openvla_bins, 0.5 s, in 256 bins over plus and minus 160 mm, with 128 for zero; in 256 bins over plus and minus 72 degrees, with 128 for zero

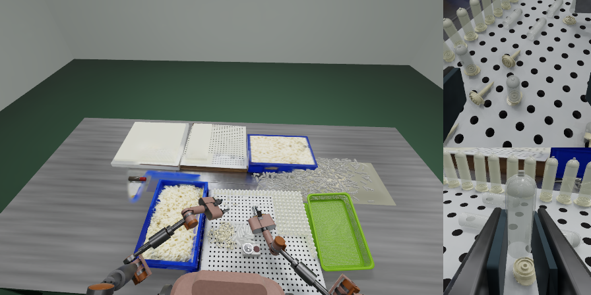R 213 397 1331, -24 -53 82, 97 -17 17, 13. L 16 362 1280, 70 8 71, 54 60 -59, 69. Camera 1268, -1 -71 -71

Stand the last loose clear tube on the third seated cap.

131 134 136 128 128 128 23 128 128 128 128 128 128 229
